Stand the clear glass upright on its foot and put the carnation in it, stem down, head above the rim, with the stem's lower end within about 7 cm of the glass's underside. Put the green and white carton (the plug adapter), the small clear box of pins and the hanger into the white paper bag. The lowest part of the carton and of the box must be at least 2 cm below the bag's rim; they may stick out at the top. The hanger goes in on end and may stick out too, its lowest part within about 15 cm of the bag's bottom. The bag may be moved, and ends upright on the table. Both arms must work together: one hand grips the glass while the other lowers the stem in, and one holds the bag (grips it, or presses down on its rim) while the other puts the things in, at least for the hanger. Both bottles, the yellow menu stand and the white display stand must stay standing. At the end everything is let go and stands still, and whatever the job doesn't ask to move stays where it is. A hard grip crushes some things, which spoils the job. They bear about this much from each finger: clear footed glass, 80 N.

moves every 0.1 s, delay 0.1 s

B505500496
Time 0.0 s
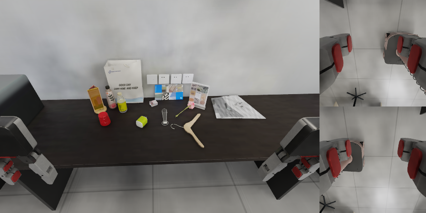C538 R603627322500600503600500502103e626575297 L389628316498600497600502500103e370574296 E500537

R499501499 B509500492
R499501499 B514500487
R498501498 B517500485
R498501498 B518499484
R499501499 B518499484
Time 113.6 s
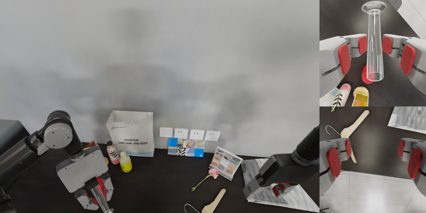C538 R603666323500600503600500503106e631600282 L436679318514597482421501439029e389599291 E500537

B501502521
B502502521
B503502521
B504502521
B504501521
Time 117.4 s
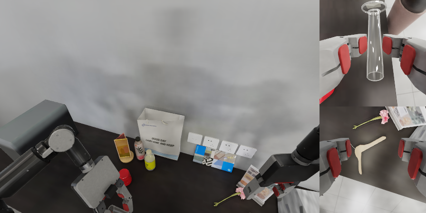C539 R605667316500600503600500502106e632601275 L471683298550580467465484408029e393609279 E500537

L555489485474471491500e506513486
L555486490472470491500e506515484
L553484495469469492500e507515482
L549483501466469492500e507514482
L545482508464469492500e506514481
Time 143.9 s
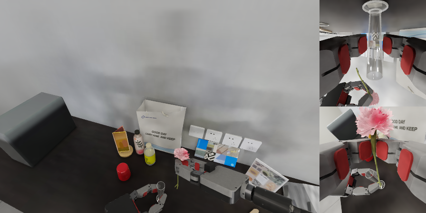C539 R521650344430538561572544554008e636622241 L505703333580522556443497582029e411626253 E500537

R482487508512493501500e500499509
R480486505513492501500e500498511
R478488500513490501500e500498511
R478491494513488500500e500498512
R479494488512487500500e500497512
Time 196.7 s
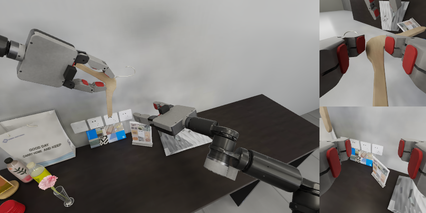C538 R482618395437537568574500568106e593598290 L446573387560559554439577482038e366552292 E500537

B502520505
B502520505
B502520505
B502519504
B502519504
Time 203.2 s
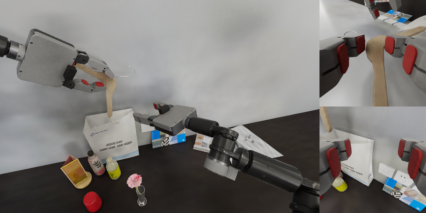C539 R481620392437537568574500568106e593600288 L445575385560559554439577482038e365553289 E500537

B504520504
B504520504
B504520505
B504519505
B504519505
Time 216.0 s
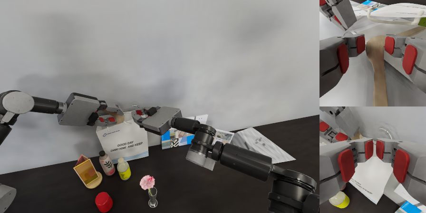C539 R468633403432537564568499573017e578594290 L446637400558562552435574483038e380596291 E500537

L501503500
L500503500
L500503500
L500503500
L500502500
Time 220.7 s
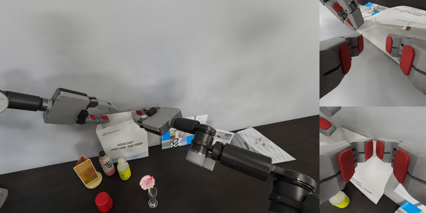C539 R468634402432537564568499573017e578594290 L440626392558562553435574484062e375596288 E500537

hold
hold
L500501500500500500506
L500501500
hold
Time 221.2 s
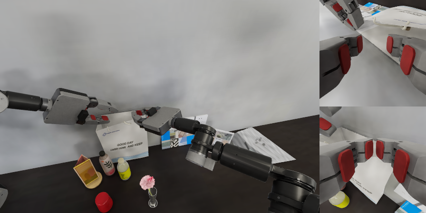C539 R468634402432537564568499573017e578594290 L440626392558562553435574484055e375596288 E500537

L501500500500500500505
hold
hold
hold
hold
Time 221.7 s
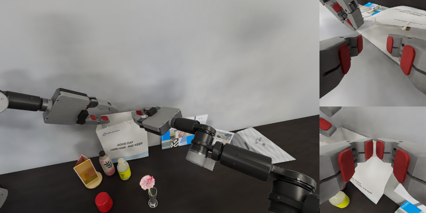C539 R468634402432537564568499573017e578594290 L440626392558562553435574484061e375596288 E500537

hold
hold
hold
hold
hold
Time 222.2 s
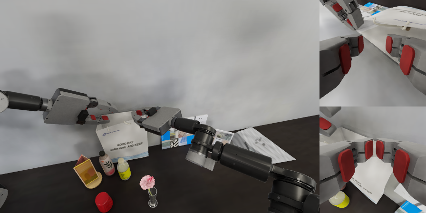C539 R468634402432537564568499573017e578594290 L440626392558562553435574484058e375596288 E500537

L500500500500500500505
hold
hold
L500500500500500500505
hold
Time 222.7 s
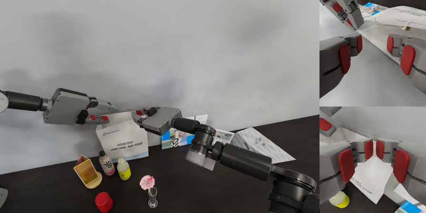C539 R468634402432537564568499573017e578594290 L440626392558562553435574484059e375596288 E500537

hold
L500500500500500500506
hold
hold
L499500500500500500506
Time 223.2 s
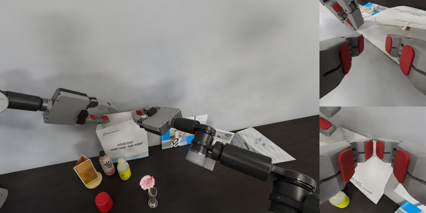C539 R468634402432537564568499573017e578594290 L440626392558562553435574484062e375596288 E500537

hold
hold
L500501500500500500506
L500500500
hold
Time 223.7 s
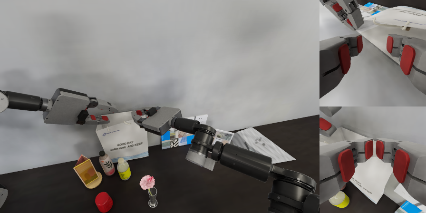C539 R468634402432537564568499573017e578594290 L440626392558562553435574484056e375596288 E500537

L500500500500500500505
hold
hold
hold
hold
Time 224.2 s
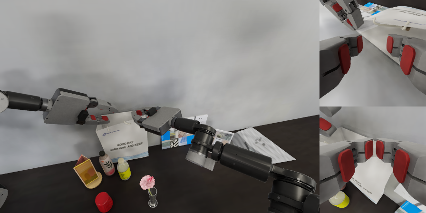C539 R468634402432537564568499573017e578594290 L440626392558562553435574484062e375596288 E500537

hold
hold
hold
hold
hold
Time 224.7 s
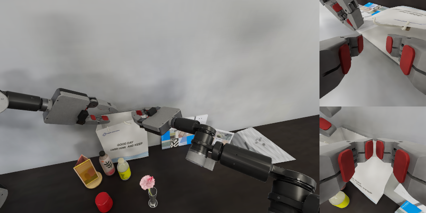C539 R468634402432537564568499573017e578594290 L440626392558562553435574484058e375596288 E500537

L500501500500500500505
hold
hold
L500500500500500500505
hold
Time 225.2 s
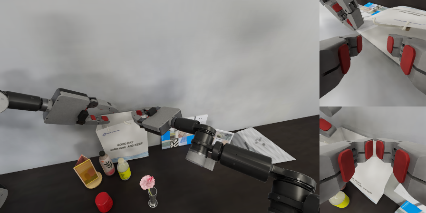C539 R468634402432537564568499573017e578594290 L440626392558562553435574484058e375596288 E500537

hold
L500500500500500500506
hold
hold
L500500499500500500506
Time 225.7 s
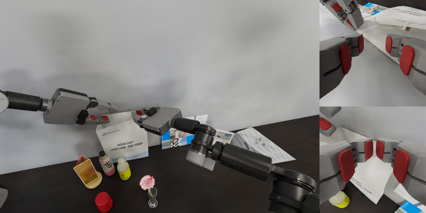C539 R468634402432537564568499573017e578594290 L440626392558562553435574484062e375596288 E500537

hold
hold
R505483495500500500540 L496489497500500500540
R510465490500500500540 L493477493500500500540
R513463486500500501540 L491471492500500500524
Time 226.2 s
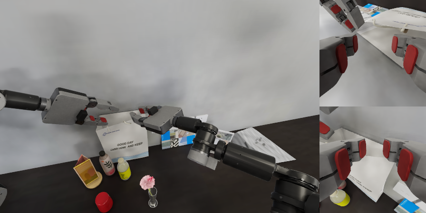C539 R471627401433537564569499573057e582595291 L439622390558562552435574484099e374594289 E500537

R517470485500500500540 L490471492500500500509
R519472483500500500533 L490471492
R519472484501500500514e519507498 L491470492
R511484491e507507497 L494483495
R502495497 L498495499
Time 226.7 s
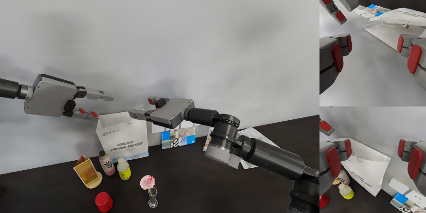C539 R478613393433537564569498573106e593596293 L435608387558562553435574484106e370587290 E500537

hold
hold
hold
hold
hold
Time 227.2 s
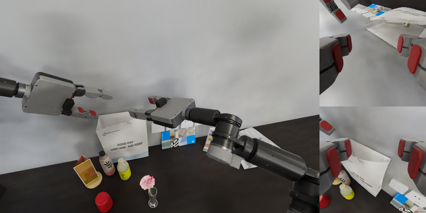C539 R478613393433537564569498573106e593596292 L435608386558562553435574484106e370587291 E500537

hold
hold
hold
hold
hold
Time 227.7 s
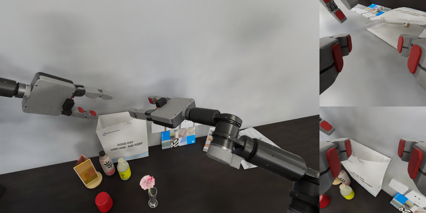C539 R478613393433537564569498573106e593596292 L435608386558562553435574484106e370587291 E500537

hold
hold
hold
hold
hold
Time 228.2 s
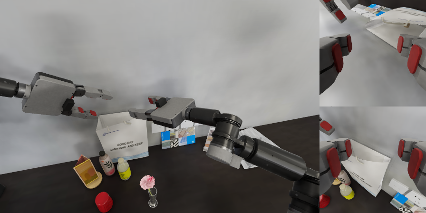C539 R478613393433537564569498573106e593596292 L435608386558562553435574484106e370587291 E500537

done
